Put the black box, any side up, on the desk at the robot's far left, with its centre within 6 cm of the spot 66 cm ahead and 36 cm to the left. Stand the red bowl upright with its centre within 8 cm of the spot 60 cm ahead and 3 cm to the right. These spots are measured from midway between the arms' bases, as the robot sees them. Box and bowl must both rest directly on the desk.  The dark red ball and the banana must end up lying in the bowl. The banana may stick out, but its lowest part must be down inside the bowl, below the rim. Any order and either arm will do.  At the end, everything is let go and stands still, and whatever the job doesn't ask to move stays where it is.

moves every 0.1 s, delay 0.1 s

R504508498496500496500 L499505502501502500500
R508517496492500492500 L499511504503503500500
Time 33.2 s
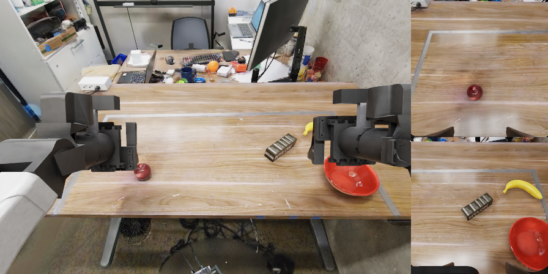C547 R572602331498567574600502500073 L447603331501567574600499499074

R514530496487499486489 L497524507503505500500
R519544496482499481489 L494538508502506500500
R522553500479499478487 L493548510501507500500
R525556501478499476495 L494550513503508500500
R527555501479499475487 L495548515504509500500
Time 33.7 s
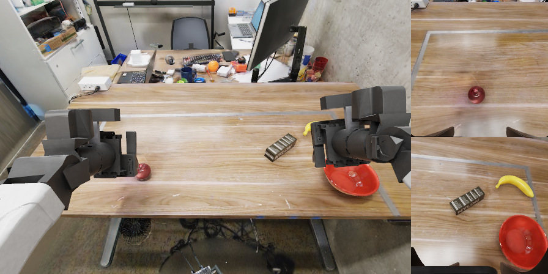C547 R577610334511574567599484502048 L444613333504564577600499496074

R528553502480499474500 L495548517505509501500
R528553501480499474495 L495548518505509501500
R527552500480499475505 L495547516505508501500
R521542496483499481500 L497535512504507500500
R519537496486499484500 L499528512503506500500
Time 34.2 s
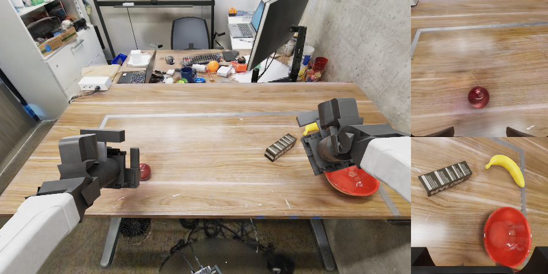C547 R585625336531579552591459508045 L441629338508560579600499490074

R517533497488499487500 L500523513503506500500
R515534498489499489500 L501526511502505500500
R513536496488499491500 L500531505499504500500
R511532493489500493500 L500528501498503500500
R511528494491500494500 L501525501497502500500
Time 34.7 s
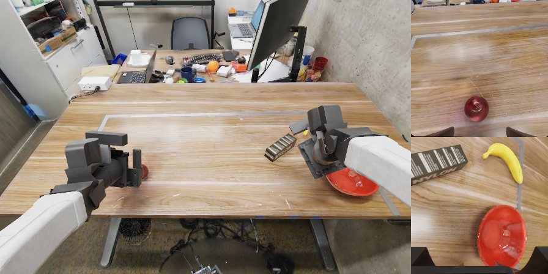C547 R589630338539578548586451511045 L441633343511555583599500487074

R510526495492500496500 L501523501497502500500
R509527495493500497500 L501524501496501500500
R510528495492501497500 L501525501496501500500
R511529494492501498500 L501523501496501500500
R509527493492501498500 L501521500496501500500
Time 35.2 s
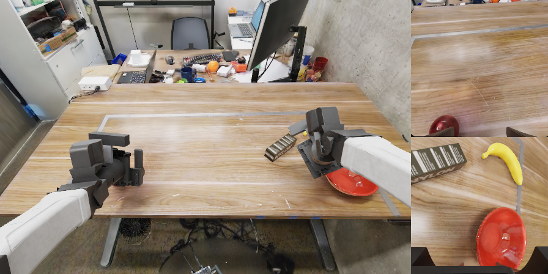C547 R591632341540577549585449511045 L441635346511555583599500487074

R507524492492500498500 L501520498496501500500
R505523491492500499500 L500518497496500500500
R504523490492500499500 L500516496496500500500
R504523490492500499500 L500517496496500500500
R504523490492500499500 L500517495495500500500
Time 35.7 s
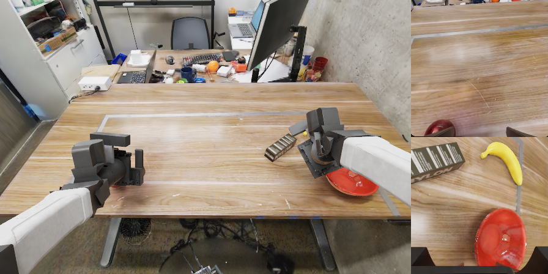C547 R591632341540577549585449510045 L440636347511554583599501487074

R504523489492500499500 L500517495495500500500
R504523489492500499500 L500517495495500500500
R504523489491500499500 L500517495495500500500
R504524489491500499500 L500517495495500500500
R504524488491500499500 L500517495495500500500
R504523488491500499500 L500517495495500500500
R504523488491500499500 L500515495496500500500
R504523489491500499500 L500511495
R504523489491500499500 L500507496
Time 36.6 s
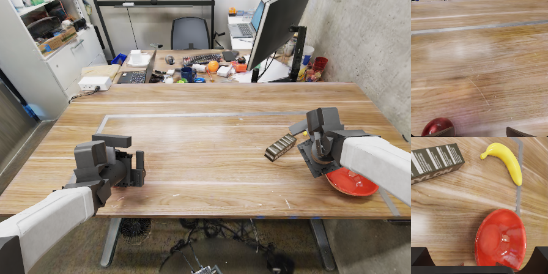C547 R591632341540577549585449510045 L440639347511556582599500487074

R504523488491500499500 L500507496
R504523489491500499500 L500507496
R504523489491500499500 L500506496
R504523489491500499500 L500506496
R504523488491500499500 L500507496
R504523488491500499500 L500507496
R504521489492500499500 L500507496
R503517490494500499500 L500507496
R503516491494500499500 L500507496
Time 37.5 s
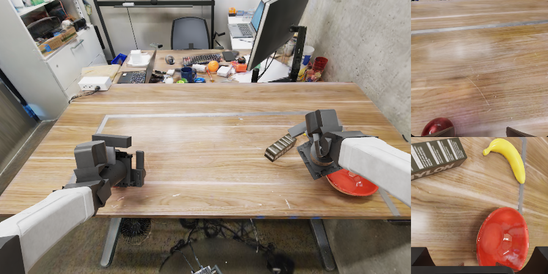C547 R592634341541578548585449511045 L440639347511556582599500487074

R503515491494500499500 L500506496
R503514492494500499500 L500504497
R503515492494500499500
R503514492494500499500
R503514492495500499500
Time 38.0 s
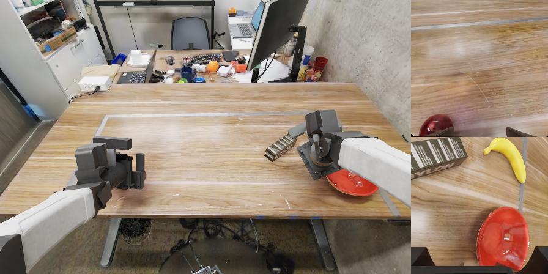C547 R592635341541578547585449512045 L441641345511558581599500487074

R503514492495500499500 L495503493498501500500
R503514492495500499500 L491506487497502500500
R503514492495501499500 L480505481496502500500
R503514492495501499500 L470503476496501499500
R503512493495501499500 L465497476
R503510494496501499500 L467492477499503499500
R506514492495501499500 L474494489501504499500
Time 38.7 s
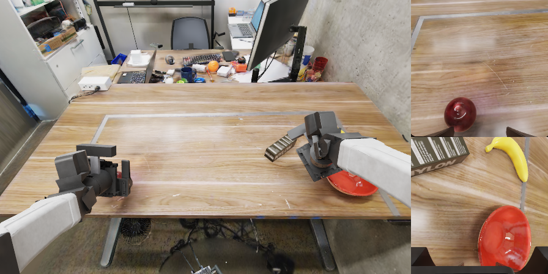C547 R592636340541579546585449513045 L426643339507560579600500491074

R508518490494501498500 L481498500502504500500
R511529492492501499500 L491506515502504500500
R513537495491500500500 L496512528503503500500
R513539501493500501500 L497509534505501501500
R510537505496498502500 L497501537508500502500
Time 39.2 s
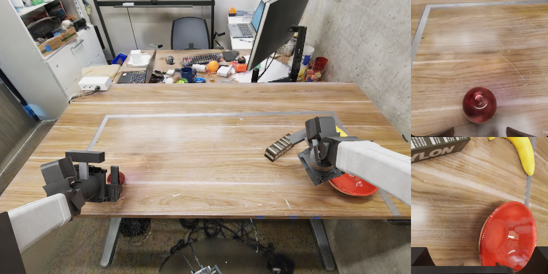C547 R596644339543581540585448514045 L421652340508563577600498491074

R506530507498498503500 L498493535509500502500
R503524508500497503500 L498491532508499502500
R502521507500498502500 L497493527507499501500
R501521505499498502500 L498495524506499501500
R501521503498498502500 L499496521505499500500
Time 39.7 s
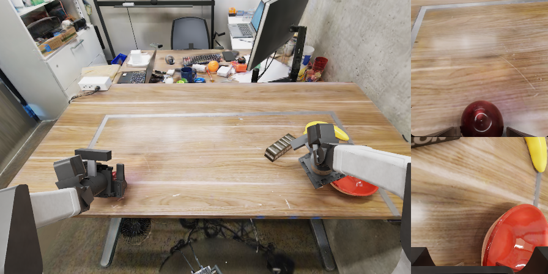C547 R599650342542581541585449514045 L421656346508561579599501490074

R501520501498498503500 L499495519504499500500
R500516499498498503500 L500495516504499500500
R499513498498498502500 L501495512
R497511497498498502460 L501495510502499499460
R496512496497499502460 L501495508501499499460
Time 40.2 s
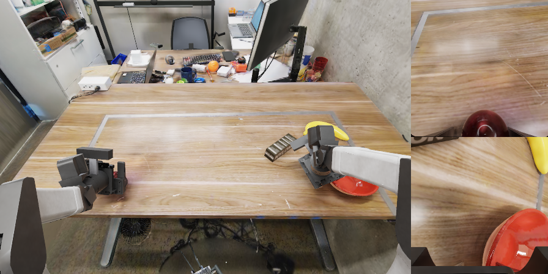C547 R600652343542581542585449514031 L420656349507558581599502490060

R496512495497499502469 L501495507501499499460
R496512495497499502490 L501495507501499499460
R497512495497499502495 L501495507501499499460
R496511495497499502495 L501495507501499499460
R496512495497499502495 L501495507
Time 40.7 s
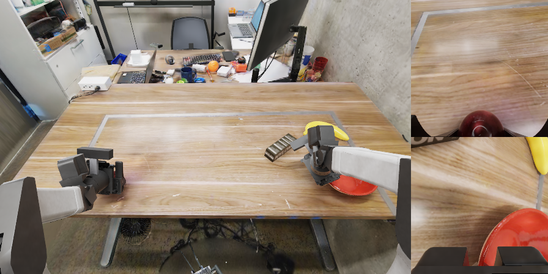C547 R600653343542581542585449514006 L420656349507558581599502490053

R497504496497499502495 L501491506500499498490
R496497498498499502495 L501487504
R496483498 L502478500499500498490
R496468498499499501495 L503472494497501498490
R497456498 L504460493498501498490
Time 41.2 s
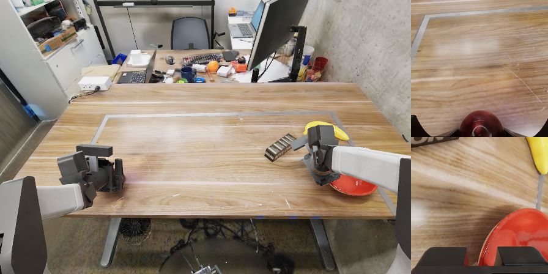C547 R600652343542581540585449515006 L421654350507559580600501491053

R497445498501500500495 L504447495
R498442503504500500495 L503451498502502499490
R498446505506500499495 L504461497
R499462502504500499495 L506479494498502498490
R499476497 L507490492497502498490
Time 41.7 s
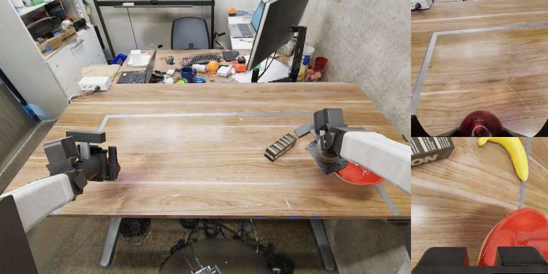C547 R600638345542580543585449514006 L420640352506556582600503491053

R499483495 L507492492498502498490
R499483497 L506490495
R499483499 L505488496
R499482500 L505488496
R500482500503501499495 L505488496
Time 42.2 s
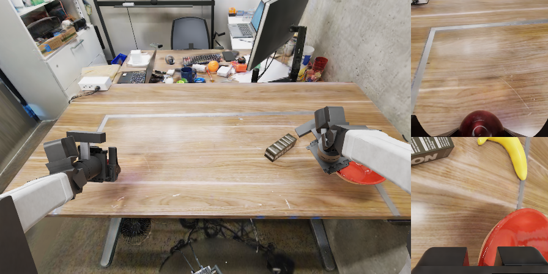C547 R600638344542581541585449515006 L420641351507558581600502491053

R500482501503501500495 L505488497
R499482501503501499495 L505488497
R499482501503501499495 L505488497
R499482502503500499495 L505488497
R500482501504501499495 L505488497
R500482502504501499495 L504488498
R500482502504501499495 L504489499
R500482502504501499495 L503493501
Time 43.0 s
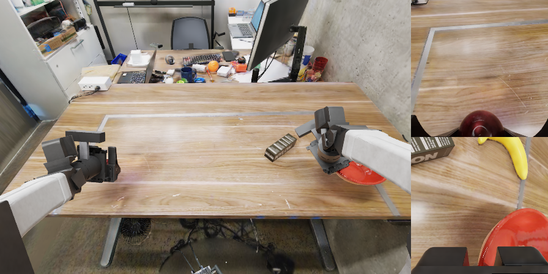C547 R600638344542581541585449515006 L421638350507558581600501490053

R499482502504501499495 L502497501
R500482502504501499495 L502498501
R500482502503500499495 L501497501
R500482502503500499495 L501497501
R500482502504501499495 L501497501
R500483501503501499495 L501497501
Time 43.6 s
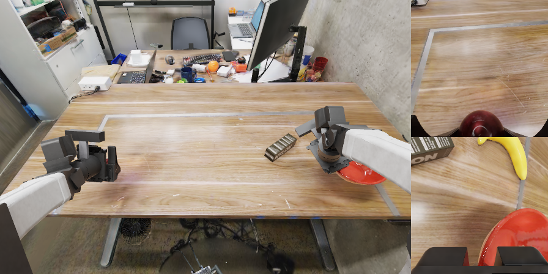C547 R600637344542581541585449515006 L421638350508558581599501490053

R500484501503501499495 L501497502
R500483501503500499495 L501497502
R500484501503500499495 L500497501
R500484501503501499495 L500498501
R500484501504501499495
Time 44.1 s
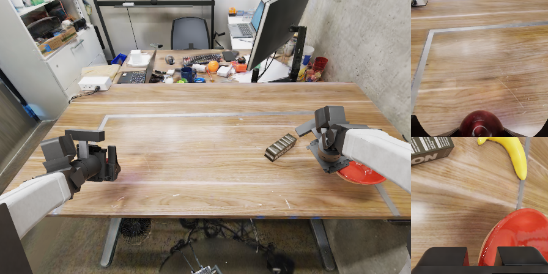C547 R600637344542581541585449515006 L422638350508558581599500489053

R500484501504501499495
R492483504503496500495
R485482507503492501495
R472480512502484502495
R459478517502477503495
R466479515502481503495
R464478516503479502495
R463479516502477502495
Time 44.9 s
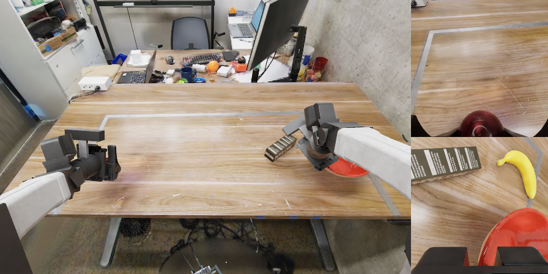C547 R589635348532582548582451531006 L422638350509558581599500489053

R457481519502474502495
R451482523502471502495
R463484518502478502495
R464488520502479502495
R463492522502478502495
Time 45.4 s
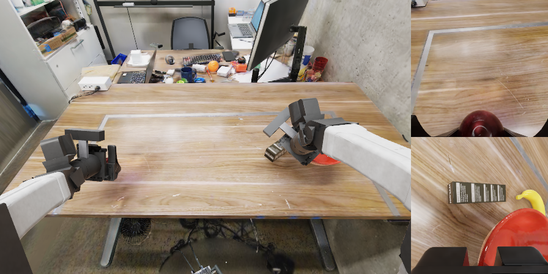C547 R576632353516582554571452551006 L422638350509558581599500489053

R468494520502481501495
R461497522502478501495
R457501523502475502495
R464502521502480502495
R460502522501478502495
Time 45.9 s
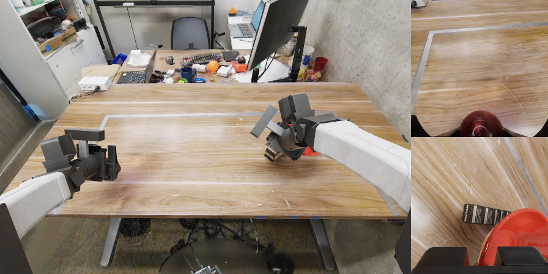C547 R564630357502582557558452566006 L422638350509558581599500489053

R456501524501475502495
R450503524500472502495
R447507519498470501495
R446510516497469501495
R447512514496469501495
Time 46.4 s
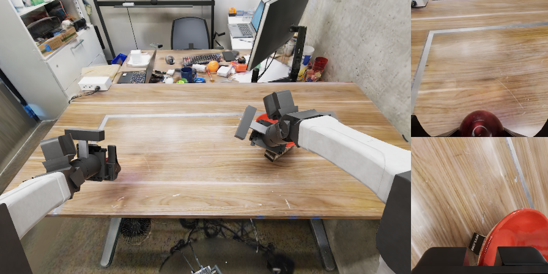C547 R549630364485582556537452580006 L422638350509558581599500489053

R449514513496469501495
R449515513496469501495
R448517513497469501495
R448518513497469502495
R450524511497471502495
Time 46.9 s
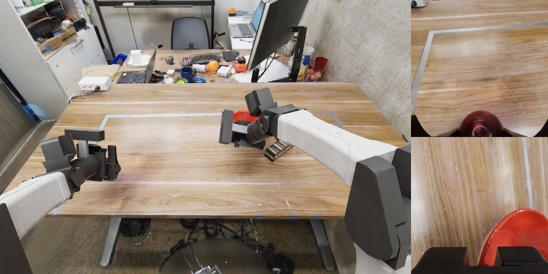C547 R532634371468583546508454588006 L422638350509558581599500489053

R453530510497472502495
R461530507498477502495
R472532503498483502495
R480531500499489502495
R485527501500492502495 L502500501
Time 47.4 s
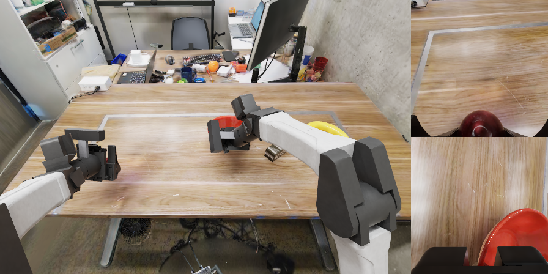C547 R522643374458584536489456589006 L422638350509558581599500489053

R487528501501494502495 L505499502
R488528500500495502495 L518497507498500500490
R489529498499496502495 L531496512497501500490
R489524499499496502495 L527497511497500500490
R489516499499496502540 L526500511496499500490
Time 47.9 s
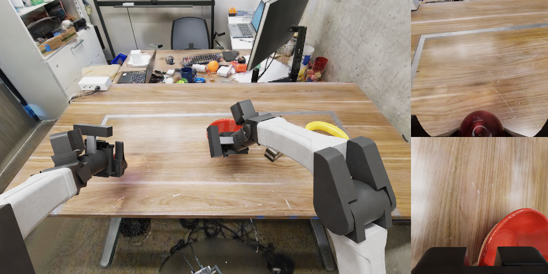C547 R522648374458583536488455589006 L431634354514557581599501483053

R489510499499496502540 L525505510494498501490
R489507498499496502534 L529507511493498501490
R490503497499496502512 L535510514493499501490
R491499497499496502500 L535516513492499500490
R492495496499497502500 L532520511491498501490
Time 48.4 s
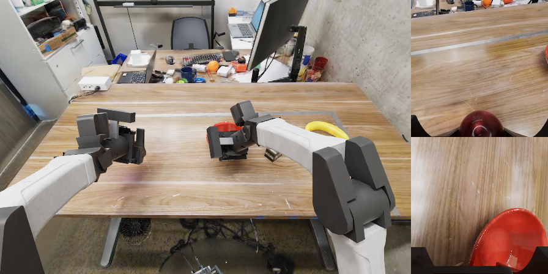C547 R521648375457583537487455588045 L446628361518557580597502478053

R497481494500497502500 L531521511491498501490
R502467493500498502500 L532519512491498501490
R506453491501498503500 L532519514492498501490
R503454493502498503500 L519520509492497502490
R512456488502499503507 L520522508492497502490
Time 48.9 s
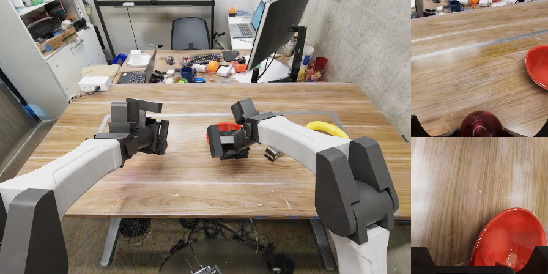C547 R522642373457583536487455588045 L462627367521559578596501473053

R520466481500500503507 L523524509492498502490
R528476473497500502505 L531524513492499502490
R533487468496501501508 L537524514492500502490
R535495468496501501508 L536524513492500503490
R534498469497501501514 L534525513492500503490
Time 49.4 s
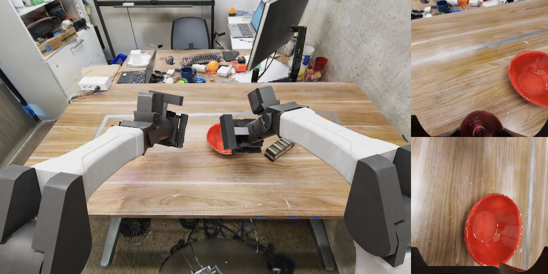C547 R533632368458581541491452587061 L476627373525561575595501468053

R533496472499501501509 L532526513492499503490
R533493472499501502511 L532529513492499504490
R532492472499501502500 L533531513492499504490
R520493479 L520531507492499504490
R520496476498500502500 L520532507492499504490
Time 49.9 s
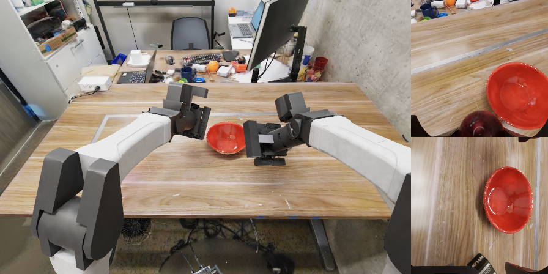C547 R549630360461582542496453588073 L492627380528562573593501463053

R521500470496500502500 L521533508491499504490
R516502472495499502500 L516531509493498504490
R523499472496501501500 L524534507492500503490
R526498472496501501500 L528537505491501504490
R518501474496500501500 L521535507492499503490
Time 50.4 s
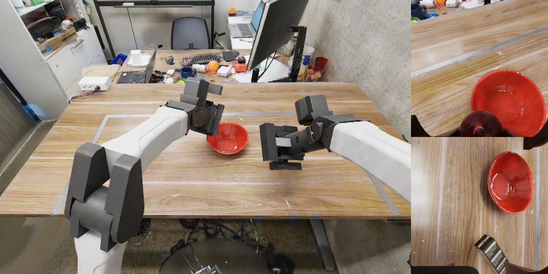C547 R559629354463582543499453588073 L502628385531564570592500460053

R517502479496500501500 L523539506492500504490
R514505483497500501500 L524542505492501505490
R509507484496499501500 L517539506493500505490
R504506485496499502500 L516546504493500504490
R498503488497498502500 L511551502493499505490
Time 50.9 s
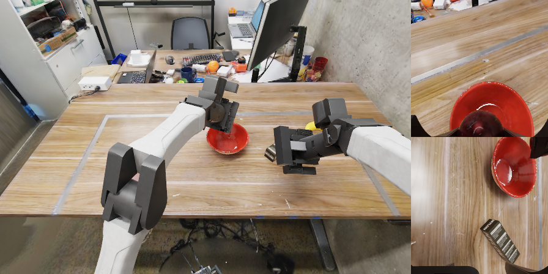C547 R566629352466583544502454589073 L513631389534565568590500456053

R495502488497497502500 L508548504494498504490
R495502488497497502500 L505550503495498504490
R495502488497498502500 L502547503496498503490
R495502489497498503500 L501543504498497502490
R495502488497498503500 L500543504498497502490
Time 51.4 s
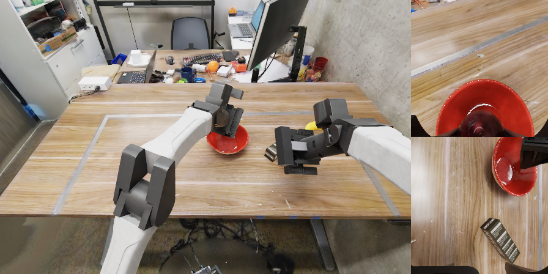C547 R566629352466583544501454589073 L516637390534567566589500455053

R495502489497498503500 L499545503498497502490
R496502488497498503500 L499546502498497502490
R496502488497498502500 L498546502498497502490
R496502489497498502500 L498543502498497502490
R496502489497498502500 L499539502498497502490
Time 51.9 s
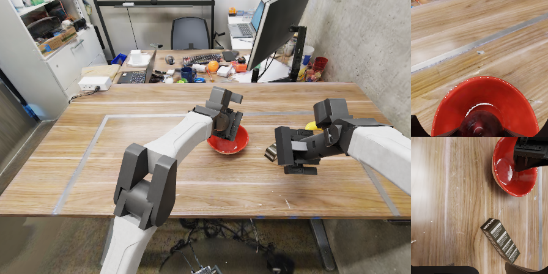C547 R566629352466583544501454589073 L516642389534567566589499455053

R496502488497498502500 L499537503499497502490
R496502488497498502500 L498537502498497502490
R496502489497498502500 L498538501497498503490
R496502489497498502500 L498536500497498503490
R496502489497498502500 L498536501497498503490
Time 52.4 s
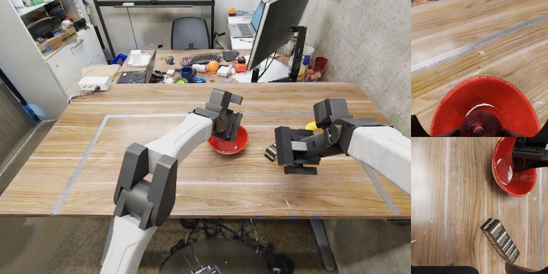C547 R566629352466583544501454589073 L516642390534566567589499455053

R496502488497498502500 L498536501497498503490
R496502488497498502500 L498536501497498503490
R496502489497499502500 L498536501497498503490
R496503491498499502500 L498536501497498503490
R497503491498499502500 L498532500497498503490
R496503491498499502500 L498522499498498502490
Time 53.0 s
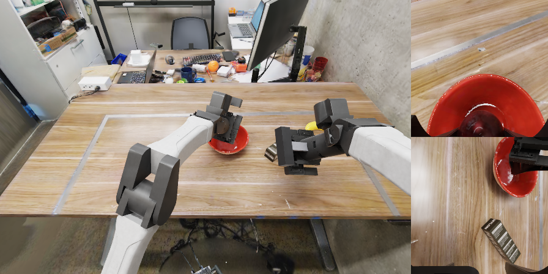C547 R566629351465583543500454589073 L516649390532568566590500456053

R496502492498499502500 L499509499
R497502493498499502500
R497502493498499502500 L501497501
R496502493498499502500
R497502493498499502500
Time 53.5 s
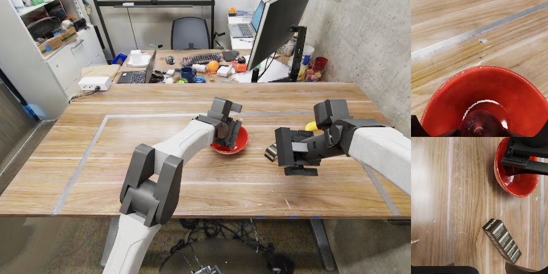C547 R566629351465583543500454589073 L516652390531569565590501456053

R497502493498499502500
R496502493498499502500
R497502493498499502500
R497502493498499502500 L500497499
R496502493498499502500 L500496500
R496502493498499502500 L500496500
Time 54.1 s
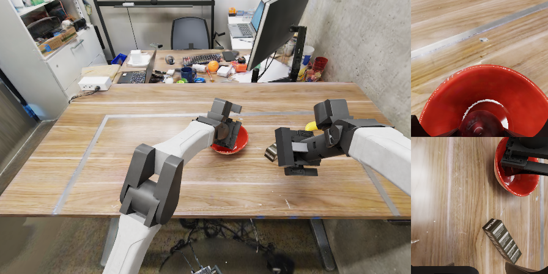C547 R566629351465583543500454589073 L515653390531569565590501457053

R497502493498499502500 L501495500
R497502493498499502500 L501495500
R497502493498499502500 L500495500
R497502493498499502500 L501495500
R497502493498499502500 L501495500
R497502493 L501495500
R498501495 L500495500
R499501497 L501495500
